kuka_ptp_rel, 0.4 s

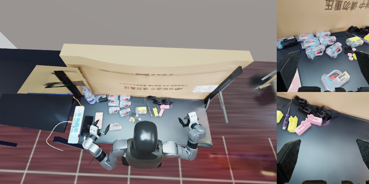R joints -2 -45 -49 -38 -5 80 83, 231 -285 185, 74 29 -60, 35 -94 -2, 82. L joints 16 18 74 -36 -21 46 -84, 160 282 181, 90 -36 -26, -36 -93 8, 82. Camera -86 41 1152, 46 1 -89, 5 -100 1

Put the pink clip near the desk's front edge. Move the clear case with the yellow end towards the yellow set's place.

R: PTP_REL {A1 0.21, A2 -0.39, A3 4.66, A4 4.60, A5 0.92, A6 -14.37, A7 0.49}
R: GRIP(39.8)
L: PTP_REL {A1 0.84, A2 3.56, A3 -5.00, A4 5.56, A5 3.66, A6 -7.97, A7 -3.54}
